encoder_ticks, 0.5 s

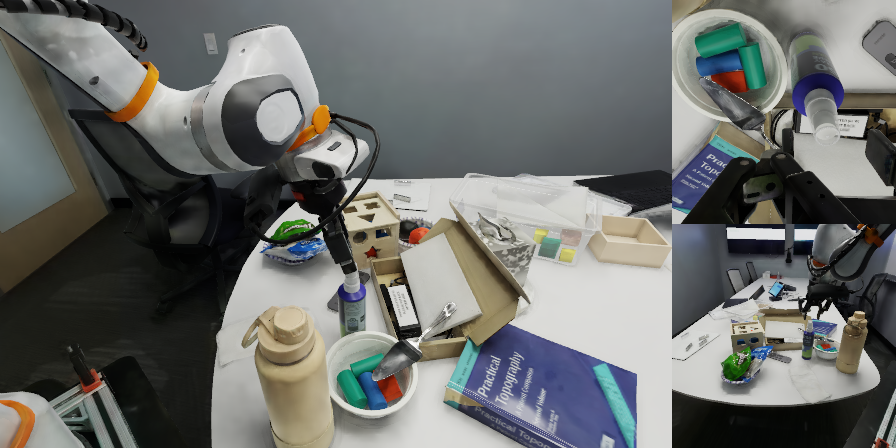R joints -14 -15 17 -155 -16 153 55, 447 1 214, 21 -17 -96, 63 78 0, 57. Camera 122 -326 565, 58 62 -53, 71 -70 -5
1891,1881,2243,281,1867,3784,2676,57

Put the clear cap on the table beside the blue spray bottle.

1866,1929,2252,284,1824,3824,2706,57
